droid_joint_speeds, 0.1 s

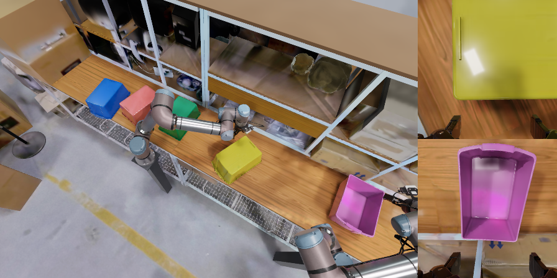R joints 45 -126 111 -95 -71 -42, 376 -766 405, 45 1 -89, 0 100 1, 87. L joints 28 -58 71 -103 -90 -126, 454 141 173, 0 0 -100, -91 42 0, 88. Camera -303 -58 1479, 41 25 -88, 51 -86 0

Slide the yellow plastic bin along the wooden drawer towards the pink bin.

[0.00, 0.00, 0.00, 0.00, 0.00, 0.00, 0.00, -0.05, 0.14, -0.24, 0.04, 0.07, 0.66, 0.00]
